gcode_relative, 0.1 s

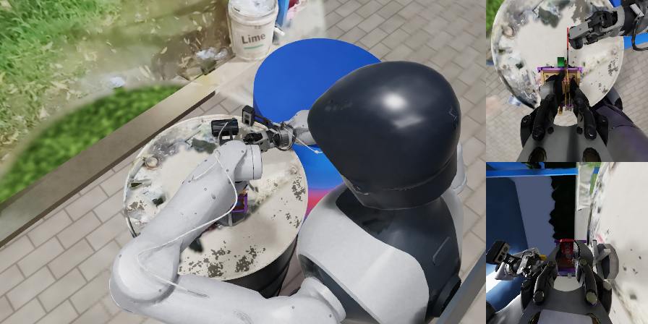R 481 -71 134, 42 91 3, -1 4 -100, 22. L 404 5 220, 39 -30 -87, -63 -78 -1, 8. Camera -13 398 1192, 36 -37 -86, -72 -70 0

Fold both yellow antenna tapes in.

T1 G91 G1 X-1.8 Y1.6 Z-0.1 A0.0 B0.0 C0.0 S0.0
T2 G91 G1 X0.0 Y0.0 Z0.0 A0.0 B0.0 C0.0 S7.8
